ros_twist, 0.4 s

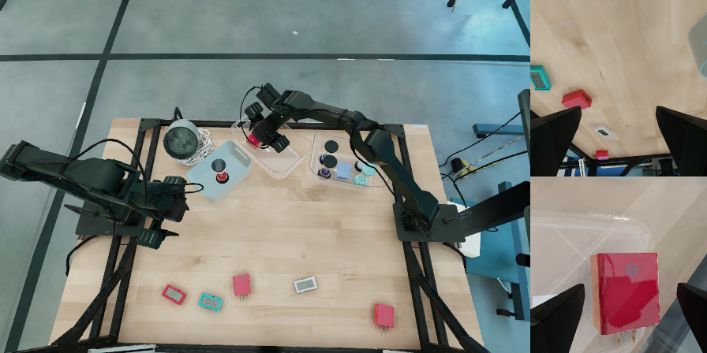R 302 53 44, 1 52 -86, 65 64 40, 65. L -53 251 175, -10 -42 -90, 97 -25 0, 69. Camera -262 24 935, 41 0 -91, 2 -100 1

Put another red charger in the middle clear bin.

right_twist: {linear: {x: -0.004, y: -0.006, z: 0.058}, angular: {x: 0.06, y: -0.03, z: -0.01}}
right_gripper: {position: 0.066}
left_twist: {linear: {x: 0.000, y: 0.000, z: 0.000}, angular: {x: 0.00, y: 0.00, z: 0.00}}
left_gripper: {position: 0.070}
